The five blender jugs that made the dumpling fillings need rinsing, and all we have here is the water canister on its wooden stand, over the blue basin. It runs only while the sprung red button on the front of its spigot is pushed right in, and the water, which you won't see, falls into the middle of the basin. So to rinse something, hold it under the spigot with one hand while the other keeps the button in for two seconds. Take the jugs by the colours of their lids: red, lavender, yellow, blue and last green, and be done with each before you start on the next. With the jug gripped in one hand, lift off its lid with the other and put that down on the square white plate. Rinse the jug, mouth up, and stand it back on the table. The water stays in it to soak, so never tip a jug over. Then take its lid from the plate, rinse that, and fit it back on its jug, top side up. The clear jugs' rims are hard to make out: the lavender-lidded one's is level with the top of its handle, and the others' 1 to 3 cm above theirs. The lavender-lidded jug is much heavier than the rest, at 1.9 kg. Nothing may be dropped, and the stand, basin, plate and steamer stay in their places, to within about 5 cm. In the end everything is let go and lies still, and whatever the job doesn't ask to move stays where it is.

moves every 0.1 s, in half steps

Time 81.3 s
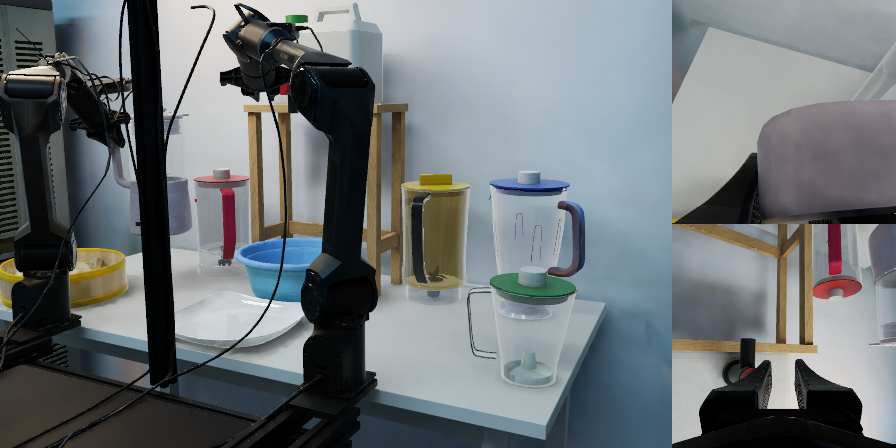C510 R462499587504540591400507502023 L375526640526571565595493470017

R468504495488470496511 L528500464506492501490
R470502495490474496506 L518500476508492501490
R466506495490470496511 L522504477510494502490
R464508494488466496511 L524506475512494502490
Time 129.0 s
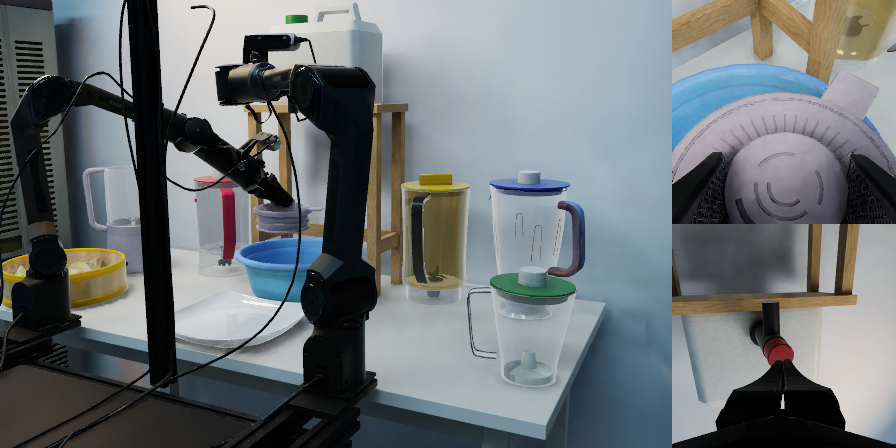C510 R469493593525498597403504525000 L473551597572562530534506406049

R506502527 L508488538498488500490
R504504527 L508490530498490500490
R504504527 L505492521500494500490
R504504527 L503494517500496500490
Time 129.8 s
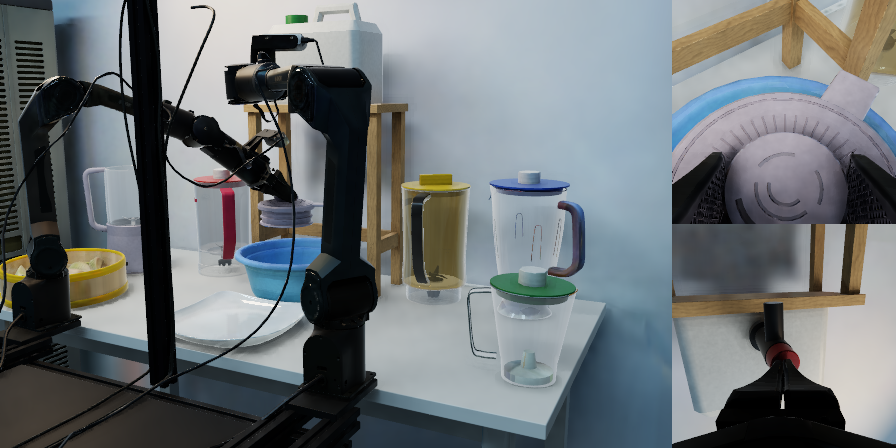C510 R471492598524498597403503524000 L474550603570563535540506409049

R506504523 L504494503
R505506519 L504492503
R504506515 L504492501
R502506512 L502492500
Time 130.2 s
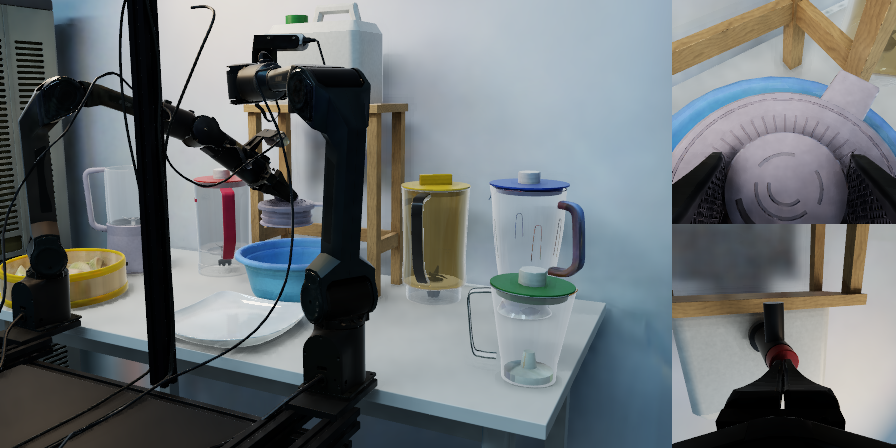C510 R472492599524498597403503524000 L474550604570563535541505409049

R502506512 L502494502
R502506512 L502496502
R502506511 L502496500
R502506511
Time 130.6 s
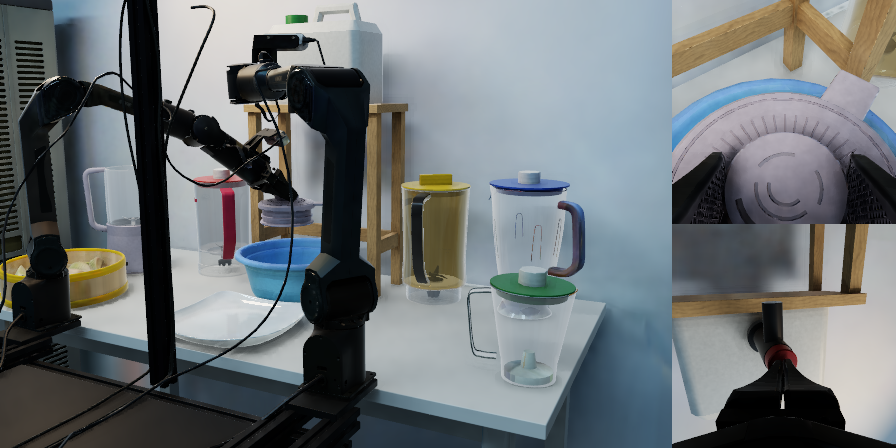C510 R471492599524498597403503524000 L474550604570562535541505409049

R505506509
R505506509
R505506509
R505506509
R505506507
R505508507
R505506507
R505506507
R507508507
R507506507
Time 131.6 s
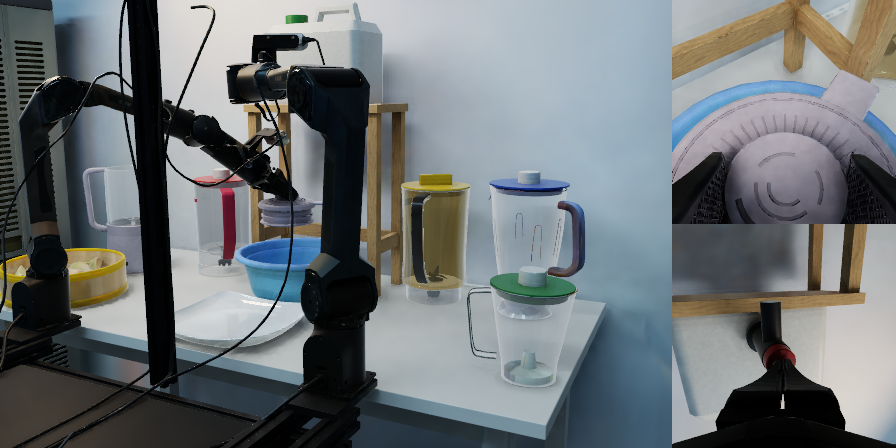C510 R471492599523498597403503523000 L474550604570562535541506409049

R505506507
R505506507
R505508507
R507508507
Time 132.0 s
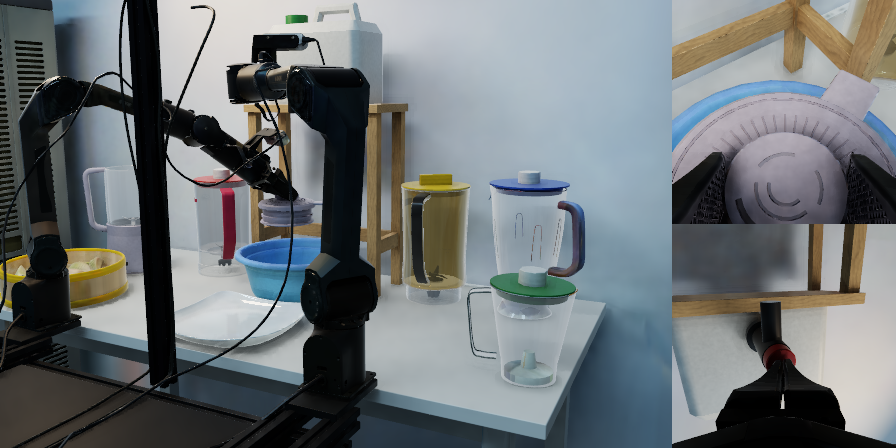C510 R471492599523498597403503523000 L474550604570562535541505409049

R505508507
R505506507
R505508507
R505506507
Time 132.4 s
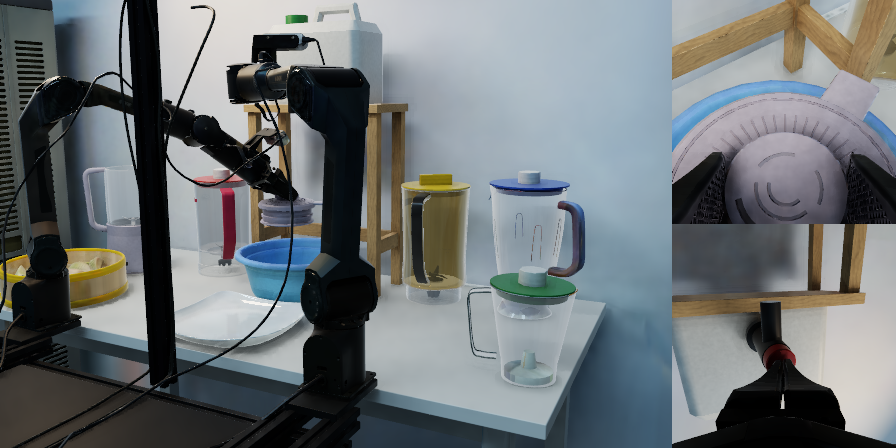C510 R471492599523498597403503523000 L474550604570562535541505409049

R507506507
R507506507
R505508507
R505506507
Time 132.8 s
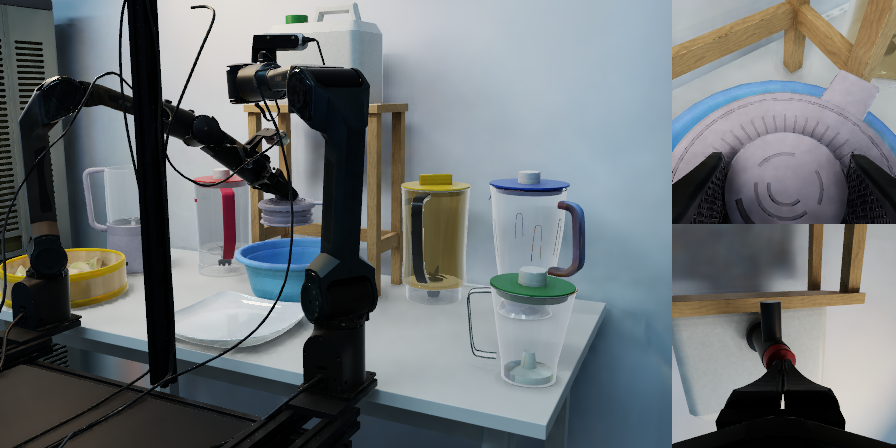C510 R471492599523498597403503523000 L474550604570562535541505409049

R507506507
R507506507
R505508507
R505508507
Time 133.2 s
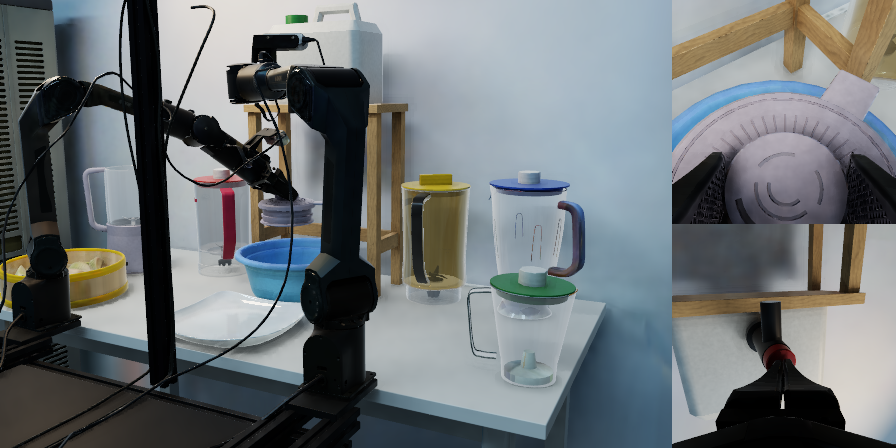C510 R471492599523498597403503523000 L474550604570562535541505409049

R507506507
R505506507
R500508498
R494508487
R485508469
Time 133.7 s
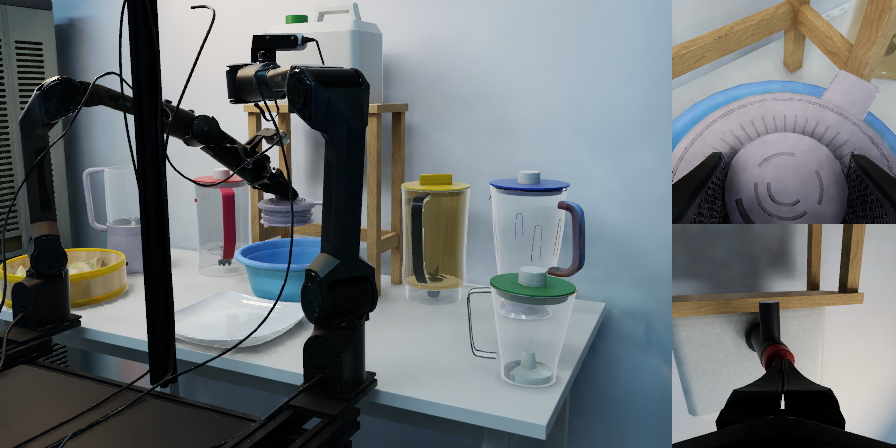C510 R470492599523498597403503523000 L474550604570562535541505409049

R473510451500500498500
R490512448508488501500 L489496506500498502490
R510508449517476507500 L480490511497496504490
R527506456518466513500 L458480524497492506490
